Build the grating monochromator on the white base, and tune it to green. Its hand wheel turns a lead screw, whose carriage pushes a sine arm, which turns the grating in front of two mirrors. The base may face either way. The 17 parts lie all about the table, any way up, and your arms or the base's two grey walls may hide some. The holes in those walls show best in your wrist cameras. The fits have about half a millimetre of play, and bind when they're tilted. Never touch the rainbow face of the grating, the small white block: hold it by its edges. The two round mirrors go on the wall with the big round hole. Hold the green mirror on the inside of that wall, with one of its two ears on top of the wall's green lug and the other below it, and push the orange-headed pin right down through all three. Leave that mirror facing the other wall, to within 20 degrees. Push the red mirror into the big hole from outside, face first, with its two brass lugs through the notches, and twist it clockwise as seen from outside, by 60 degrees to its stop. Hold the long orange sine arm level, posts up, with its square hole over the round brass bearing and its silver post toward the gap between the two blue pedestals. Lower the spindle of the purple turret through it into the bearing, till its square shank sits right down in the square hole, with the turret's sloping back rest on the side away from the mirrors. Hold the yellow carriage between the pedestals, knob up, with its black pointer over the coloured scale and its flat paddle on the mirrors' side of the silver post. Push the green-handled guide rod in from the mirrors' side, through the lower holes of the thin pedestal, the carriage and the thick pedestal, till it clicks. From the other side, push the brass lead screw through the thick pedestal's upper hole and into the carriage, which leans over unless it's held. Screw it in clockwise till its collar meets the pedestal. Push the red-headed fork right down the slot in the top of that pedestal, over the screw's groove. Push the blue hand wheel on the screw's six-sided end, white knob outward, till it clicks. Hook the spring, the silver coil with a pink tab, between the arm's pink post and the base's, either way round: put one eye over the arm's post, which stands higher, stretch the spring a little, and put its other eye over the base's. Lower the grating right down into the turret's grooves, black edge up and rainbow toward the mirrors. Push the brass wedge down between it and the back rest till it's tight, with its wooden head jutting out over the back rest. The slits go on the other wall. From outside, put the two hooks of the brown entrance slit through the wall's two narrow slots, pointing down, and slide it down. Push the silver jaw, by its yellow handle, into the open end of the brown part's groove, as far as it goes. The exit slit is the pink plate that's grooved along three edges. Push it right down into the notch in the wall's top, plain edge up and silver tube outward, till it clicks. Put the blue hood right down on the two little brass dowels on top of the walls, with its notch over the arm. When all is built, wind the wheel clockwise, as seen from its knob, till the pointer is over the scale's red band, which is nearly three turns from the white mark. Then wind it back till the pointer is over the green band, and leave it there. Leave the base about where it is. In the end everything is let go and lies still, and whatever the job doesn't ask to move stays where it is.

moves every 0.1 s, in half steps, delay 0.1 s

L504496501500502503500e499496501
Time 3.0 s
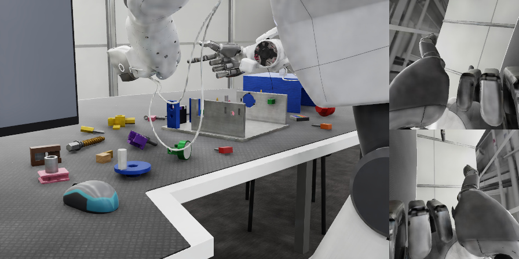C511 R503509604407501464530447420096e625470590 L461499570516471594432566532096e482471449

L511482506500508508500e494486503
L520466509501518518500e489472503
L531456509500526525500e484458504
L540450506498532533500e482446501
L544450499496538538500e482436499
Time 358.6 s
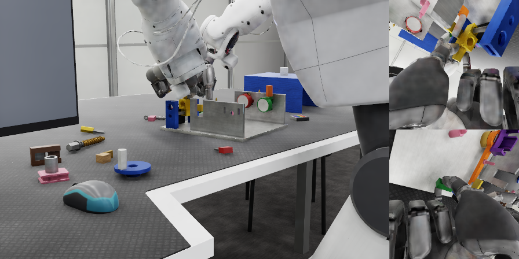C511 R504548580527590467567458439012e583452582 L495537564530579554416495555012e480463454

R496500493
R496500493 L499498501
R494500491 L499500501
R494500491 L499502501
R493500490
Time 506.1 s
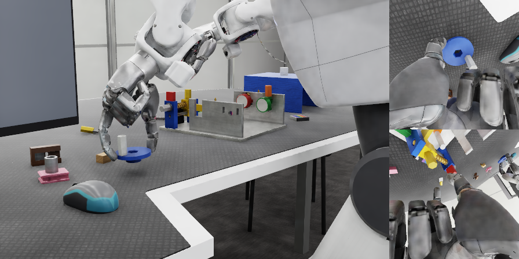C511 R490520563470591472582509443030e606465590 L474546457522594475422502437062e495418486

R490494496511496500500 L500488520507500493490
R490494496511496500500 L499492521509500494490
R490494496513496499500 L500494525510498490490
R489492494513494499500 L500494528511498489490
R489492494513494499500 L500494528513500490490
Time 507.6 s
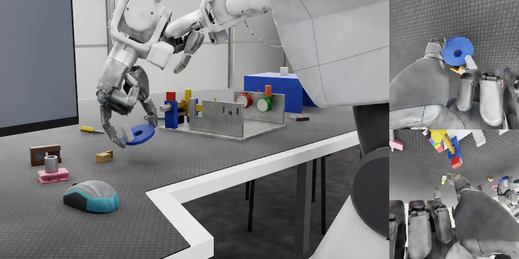C511 R482516559474597500588524460030e594459588 L474541477546589501429538440062e492410475

R489492497513496499500 L500500528511498492490
R489492494513496499500 L500500528513498490490
R489492494513496499500 L500498528511498489490
R489492494513494499500 L500500528511498489490
R487494496514494500500 L503500528511500489490
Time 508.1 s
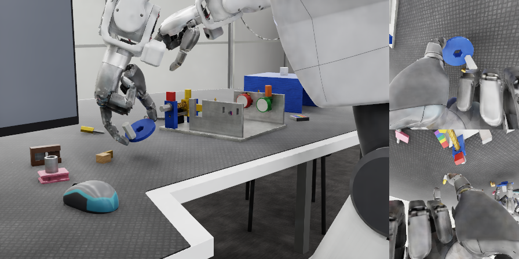C511 R479515558475596511590528466030e590456586 L474540484554583511434550444062e490411471

R487494496514494500500 L503500528510500490490
R490492496511496500500 L500500528511498492490
R490492496511496500500e490504493 L500500528513498490490
R489492494514496500500e487506493 L501500527511498489490
R489494494513494499500 L501500527510498490490
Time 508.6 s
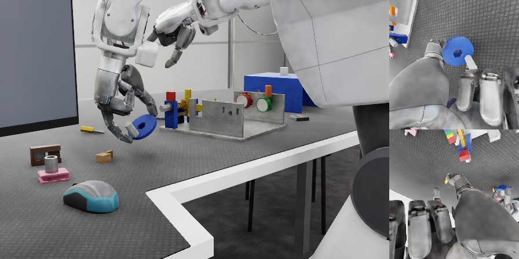C511 R477513557474594521591531474030e586455584 L474540491562576520440562450062e487413468

R487494496513494499500 L500500528510498490490
R489494494513496499500 L500502528511500489490
R489492494513496499500 L501502527511500489490
R489492497514496500500 L501500527510498490490
R489492494514494500500e490506493 L500500528510498490490
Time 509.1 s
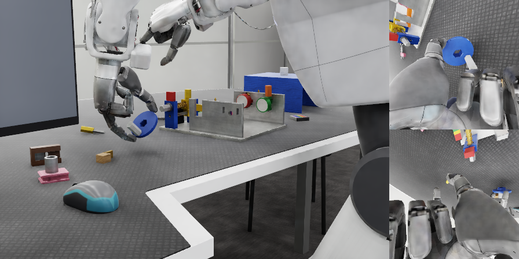C511 R474512555474591531593533482030e582453582 L474540499569567527447572456062e485417466

R489492494513494499500e490510493 L500500528511498489490
R490494496513496499500 L501500527511498489490
R489494494513496499500 L501500527513498490490
R489492494513494499500 L501502527513498490490
R489492494513494499500 L501502527510498490490
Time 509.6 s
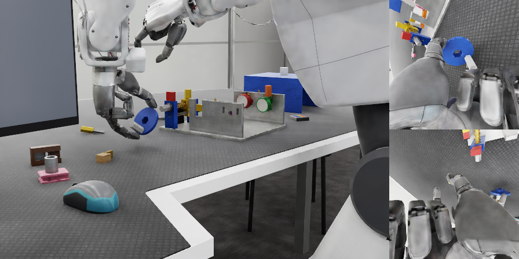C511 R471510554473587541594534490030e579453580 L473540506574557535455581463062e482422465

R489494494514496500500e489506491 L501500530510500490490
R489494494513496501500e492510491 L500500528511500489490
R494498497506496500500 L501500527511498489490
L501500527510498490490
L500500528510498490490
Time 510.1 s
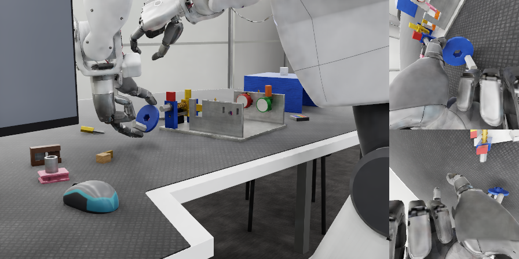C511 R469509553471583548594535497030e577453578 L473540513579546541463588471062e481428464

L500500528511498489490
Re503520500 L501500527511498489490
Re506524500 L501500527511498489490
L501500527513500490490
L501500527511500492490
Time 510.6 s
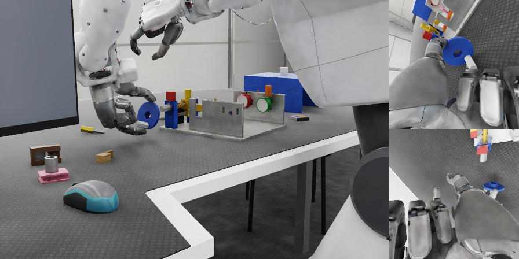C511 R469509553471583548594535497030e577456578 L473539520582534546472594481062e480435465

L501500530510498490490
L501500530511498489490
Re504522499 L503502525510500490490
Re504522499 L503502523510500490490
L503500523509498492490
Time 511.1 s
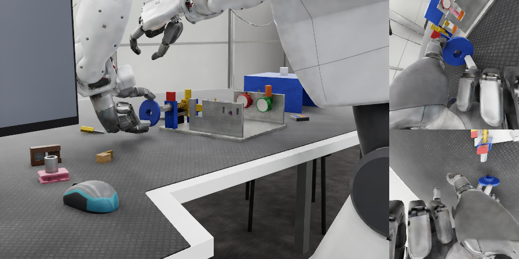C511 R469509553471583548594535498030e578457578 L473539527584521550481598490062e480443466

L503502520507498493490
L501500518507500493490
L501502516507500493490
L501502516506500494490
L503500511
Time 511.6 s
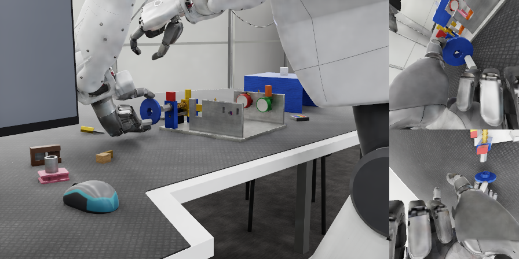C511 R469509553471583548594535497030e578458578 L473540532585512551487599497062e480449468

L504500510503500497490
Re501512499 L504500510
Re501512499 L504500510
L503500511501500499490
L504502510e499510493
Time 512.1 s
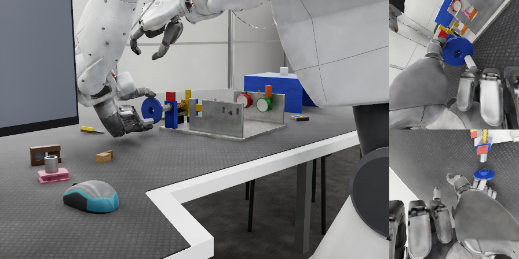C511 R469509553471583548594535497030e578460578 L473540534585510552489599499062e481451468

L504500507501500499490e497510492
L501500504501498499490
L504500507
L503502508501500499490
L503502508
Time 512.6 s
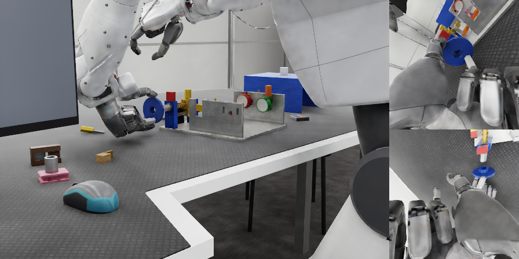C511 R469509553471583548594535497030e578460578 L474540536585508552490600500062e481452468

L504500507500500497490
L504498507
L504500507501500499490
L503500508
L503500506
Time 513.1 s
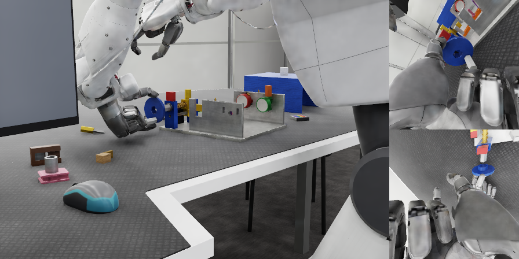C511 R469509553471583548594535497030e578460578 L475540538585507552492600501062e481454469

Le497506492
Le499506490
hold
hold
hold
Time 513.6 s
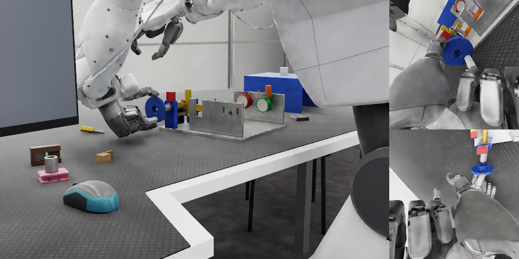C511 R469509553471583548594535497030e578460578 L475540539585506552492600501062e481454468

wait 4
L501500501
L503500506503500500490
L504500507
L507500507
L504500507
L504500507
L506500506
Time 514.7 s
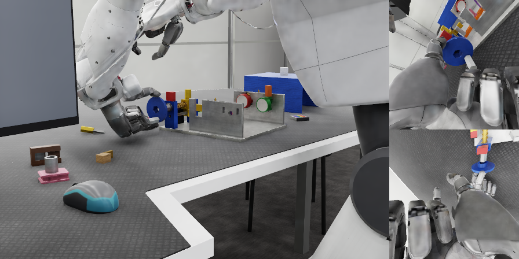C511 R469509553471583548594535497030e578460578 L476540540585506552492600502062e481455468

L506500506
L504498507
L504498507
L506498509
L506500509
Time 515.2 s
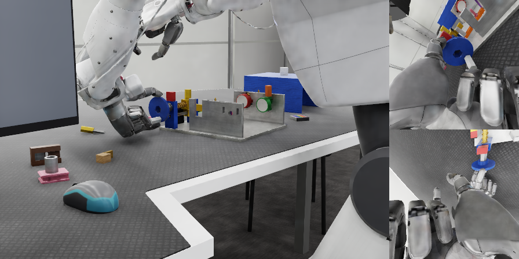C511 R469509553471583548594535497030e578460578 L478540541585506552492600502062e482455469

L506500509
L506498509
L506498509e497500494
L506500509e497502494
L506500506
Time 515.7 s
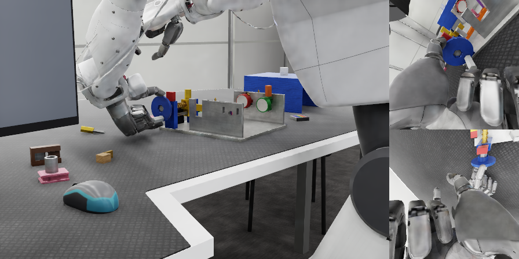C511 R469509553471583548594535497030e578460578 L479540543585506552492600502062e482455469

L506500506
L504500507
L506500509
L506500506
L504498507
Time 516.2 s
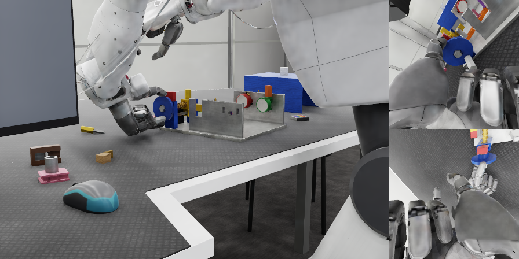C511 R469509553471583548594535497030e578460578 L480540545585506552492600502062e482455470

L504498507
L506500506
L504500504
L501500504
hold
